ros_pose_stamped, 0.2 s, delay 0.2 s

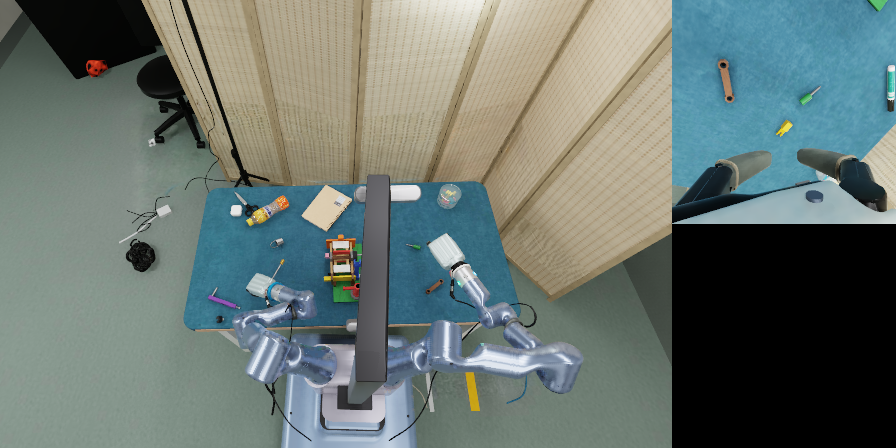R 366 -303 271, 33 -4 -94, 80 55 26, 21, tips -6 74 132, -4 119 140, -12 86 85, -30 86 81, -49 91 78. L 331 333 45, 19 -10 -98, 44 90 0, 13, tips -8 76 132, -6 115 139, 5 86 85, 23 87 81, 41 93 78. Camera -154 43 1403, 49 1 -87, -1 -100 -1
right_pose: {position: {x: 0.3660, y: -0.3035, z: 0.2706}, orientation: {x: 0.470, y: 0.866, z: 0.063, w: 0.156}}
right_gripper: {position: 0.0208}
right_thumb: {thumb_x: -0.0060, thumb_y: 0.0742, thumb_z: 0.1324}
right_index: {index_x: -0.0042, index_y: 0.1193, index_z: 0.1395}
right_middle: {middle_x: -0.0122, middle_y: 0.0858, middle_z: 0.0853}
right_ring: {ring_x: -0.0300, ring_y: 0.0856, ring_z: 0.0806}
right_little: {little_x: -0.0492, little_y: 0.0908, little_z: 0.0780}
left_pose: {position: {x: 0.3309, y: 0.3326, z: 0.0454}, orientation: {x: 0.222, y: 0.969, z: -0.026, w: 0.105}}
left_gripper: {position: 0.0127}
left_thumb: {thumb_x: -0.0080, thumb_y: 0.0762, thumb_z: 0.1324}
left_index: {index_x: -0.0059, index_y: 0.1151, index_z: 0.1393}
left_middle: {middle_x: 0.0046, middle_y: 0.0857, middle_z: 0.0853}
left_ring: {ring_x: 0.0226, ring_y: 0.0869, ring_z: 0.0811}
left_little: {little_x: 0.0411, little_y: 0.0934, little_z: 0.0784}

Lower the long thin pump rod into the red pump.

right_pose: {position: {x: 0.3656, y: -0.2982, z: 0.2678}, orientation: {x: 0.470, y: 0.868, z: 0.076, w: 0.144}}
right_gripper: {position: 0.0284}
right_ring: {ring_x: -0.0301, ring_y: 0.0855, ring_z: 0.0808}
right_little: {little_x: -0.0491, little_y: 0.0908, little_z: 0.0779}
left_pose: {position: {x: 0.3371, y: 0.3312, z: 0.0521}, orientation: {x: 0.236, y: 0.966, z: -0.012, w: 0.108}}
left_gripper: {position: 0.0000}
left_index: {index_x: -0.0059, index_y: 0.1148, index_z: 0.1391}
left_middle: {middle_x: 0.0047, middle_y: 0.0857, middle_z: 0.0855}
